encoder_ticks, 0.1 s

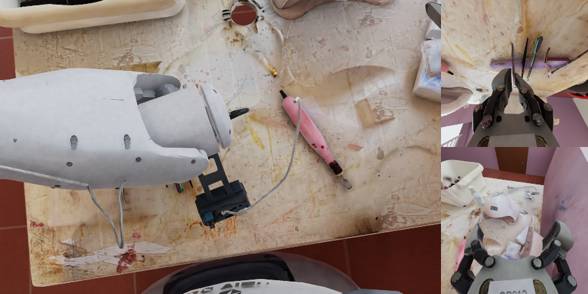R joints -107 -59 119 -127 -44 -15 49, 455 -344 194, 93 25 -29, 26 -97 -1, 126. L joints -12 -78 34 -106 69 -53 -24, 351 44 41, 18 4 -98, -24 97 -1, 4. Camera 143 -20 859, 23 2 -97, -15 -99 -6
835,1374,3400,602,1552,1879,2607,126,1915,1164,2430,841,2836,1449,1770,4

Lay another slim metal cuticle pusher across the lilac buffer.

835,1374,3400,602,1552,1879,2607,126,1915,1142,2461,853,2832,1484,1779,0
